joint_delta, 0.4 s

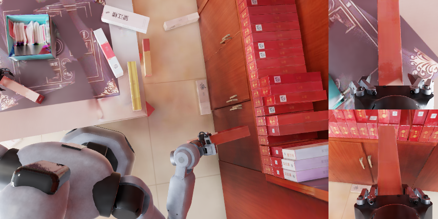R joints -101 49 69 136 111 -25 86, 263 -547 397, 31 -55 -77, -88 -48 -2, 47. L joints 42 -25 24 -57 14 -29 48, 305 527 64, -5 -22 -97, -97 23 0, 85. Camera 193 -145 1573, 13 -12 -98, 24 -96 15

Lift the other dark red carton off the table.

R453421638358606469464485 L500500500500500500500499
